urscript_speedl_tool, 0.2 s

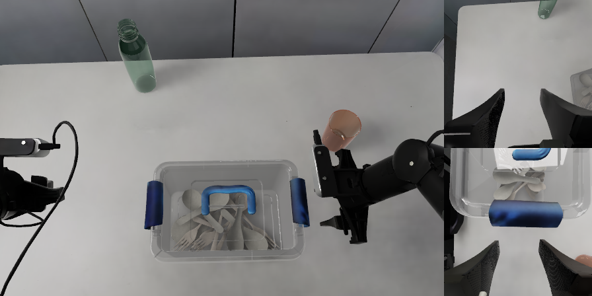R 193 690 184, -38 92 -2, -3 1 100, 59. L -322 601 193, -2 88 48, 100 -1 5, 50. Camera 834, 0 92 40, 100 0 0

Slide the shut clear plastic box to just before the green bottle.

speedl(in_tool([0.085, 0.000, 0.034, -0.04, 0.03, 0.01]), a=5) # right
rq_move(93) # right
speedl(in_tool([0.001, -0.002, -0.002, 0.01, 0.01, -0.01]), a=5) # left
rq_move(120) # left
